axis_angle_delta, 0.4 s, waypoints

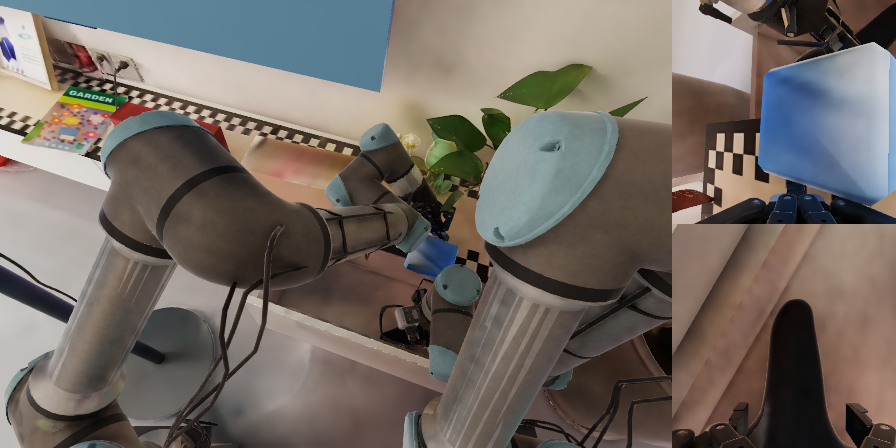R 293 -226 132, 0 0 -100, 98 18 0, 80. L 477 -275 280, -37 -59 -71, 24 68 -69, 0. Camera 66 -3 1018, 52 -1 -85, 0 -100 1

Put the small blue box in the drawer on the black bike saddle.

right position: 0.0 0.0 0.0; gripper: 8.0
left position: 1.8 1.7 0.9; rotation: 0.46 0.89 0.00 1.1; gripper: 0.0
